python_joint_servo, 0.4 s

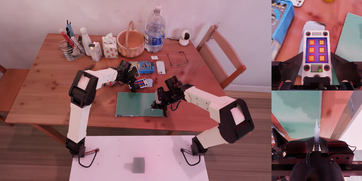R joints 27 81 46 -32 -34 -56, 216 -85 112, 0 62 -79, -100 1 1, 11. L joints -30 122 84 -20 22 36, 409 -4 41, 20 -59 -79, -95 -32 0, 61. Camera -165 32 923, 51 -2 -86, -1 -100 2
right.servo_j([0.479, 1.411, 0.806, -0.564, -0.592, -0.976])
right.gripper.move(0.011)
left.servo_j([-0.523, 2.131, 1.467, -0.342, 0.387, 0.636])
left.gripper.move(0.061)

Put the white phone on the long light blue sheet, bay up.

right.gripper.move(0.000)
left.servo_j([-0.485, 2.264, 1.707, -0.535, 0.492, 0.810])
left.gripper.move(0.046)
